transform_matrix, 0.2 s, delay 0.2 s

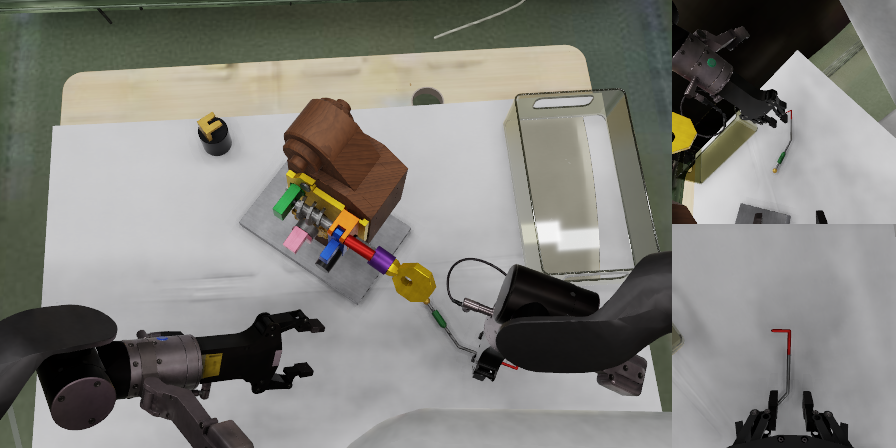R 252 -126 55, 1 1 -100, -92 39 0, 23. L 246 97 129, 16 -84 -52, -74 25 -62, 52. Camera 112 64 964, 32 -1 -95, -3 -100 0
right matrix: -0.385 -0.923 0.009 0.252 -0.923 0.385 0.014 -0.126 -0.016 -0.003 -1.000 0.055; gripper: 0.023
left matrix: -0.652 -0.742 0.159 0.246 -0.488 0.250 -0.836 0.097 0.581 -0.622 -0.525 0.129; gripper: 0.052

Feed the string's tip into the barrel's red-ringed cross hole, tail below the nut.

right matrix: -0.381 -0.924 0.010 0.253 -0.924 0.381 0.013 -0.124 -0.015 -0.004 -1.000 0.042; gripper: 0.024
left matrix: -0.651 -0.742 0.158 0.246 -0.487 0.250 -0.837 0.097 0.582 -0.622 -0.524 0.129; gripper: 0.053
